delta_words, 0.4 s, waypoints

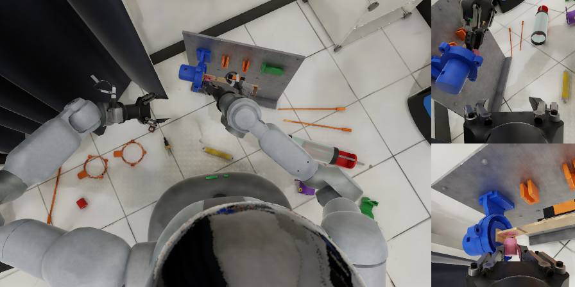R -30 946 396, -37 70 62, 80 58 -18, 22. L -173 975 312, 74 62 28, 2 39 -92, 71. Camera 1268, 0 98 18, 100 0 0

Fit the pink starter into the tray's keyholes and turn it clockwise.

R right 1 down 1 away 4 tipaway 0 close 22 L right 0 tipaway 0 close 1
